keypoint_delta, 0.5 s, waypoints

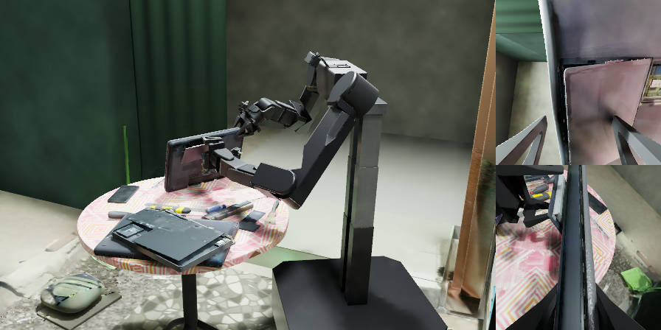R -52 616 2042, -75 58 -32, -55 -26 80, 32. L -165 628 1925, -55 -16 82, -9 99 13, 70. Camera 819, 0 34 94, 100 0 0

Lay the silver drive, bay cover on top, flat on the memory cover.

R501503498483491523518508473 L501502499499493498497502498
